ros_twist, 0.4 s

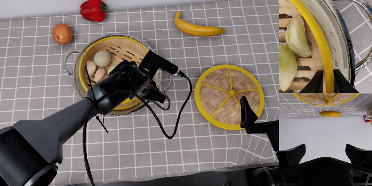R 193 -285 184, 98 6 -19, -5 100 5, 100. L 285 3 99, 25 -21 -95, -64 -77 0, 9. Camera 20 48 800, 34 -3 -94, -10 -99 0

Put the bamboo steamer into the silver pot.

right_twist: {linear: {x: 0.000, y: 0.000, z: 0.000}, angular: {x: 0.00, y: 0.00, z: 0.00}}
right_gripper: {position: 0.100}
left_twist: {linear: {x: -0.001, y: 0.001, z: -0.032}, angular: {x: 0.00, y: 0.00, z: 0.00}}
left_gripper: {position: 0.000}
